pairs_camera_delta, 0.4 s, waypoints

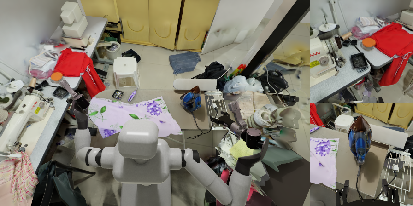R 370 73 977, -32 -36 87, 92 -33 20, 71. L -618 -48 1229, -64 -17 75, 63 -67 39, 65. Camera 1327, 2 -48 -88

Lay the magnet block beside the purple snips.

L: position x=+149 y=-39 z=+31 rotation rx=+0.2 ry=+5.5 rz=+9.2 grip=-17
